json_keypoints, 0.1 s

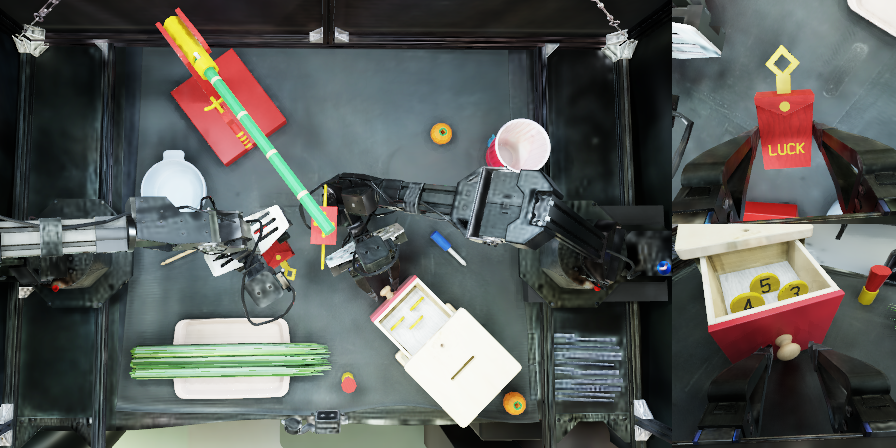R -69 -107 49, -83 -42 -36, -45 89 0, 34. L 16 101 96, -10 -31 -95, -54 82 -21, 49. Camera -6 4 1005, 6 -2 -100, 0 -100 2
{"right": {"points": [31.6, -57.4, 92.8, -56.5, -131.3, 49.3, -80.5, -83.3, 49.6]}, "left": {"points": [28.7, 137.8, 209.5, -2.5, 129.4, 88.9, 34.7, 72.7, 103.1]}}

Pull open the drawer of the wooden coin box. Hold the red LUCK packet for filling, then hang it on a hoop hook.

{"right": {"points": [42.9, -53.4, 97.8, -45.6, -127.1, 54.6, -69.6, -78.2, 54.6]}, "left": {"points": [6.8, 146.8, 206.7, -12.5, 105.3, 95.0, 4.3, 87.2, 101.8]}}
